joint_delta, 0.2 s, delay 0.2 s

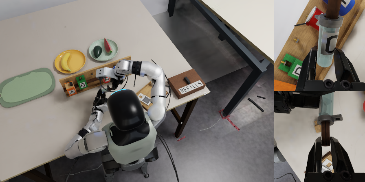R joints -101 -42 78 9 79 72 30, 301 -30 142, 10 29 -95, 93 -37 -2, 12. L joints -16 42 -51 -23 17 26 17, 329 32 97, 89 -45 -4, -26 -44 -86, 24. Camera -331 101 1104, 49 -21 -84, -38 -93 1

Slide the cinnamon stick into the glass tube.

R502520505519498504496488 L504504500502499516498476
